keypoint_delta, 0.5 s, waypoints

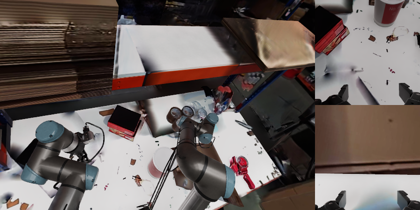R 578 1148 580, 0 100 0, -96 0 -28, 88. L -112 889 311, 32 94 13, 37 0 -93, 88. Camera 1204, 21 79 58, 97 -25 0

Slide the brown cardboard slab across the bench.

R502530497499500499499500499 L501501500499499500499500500
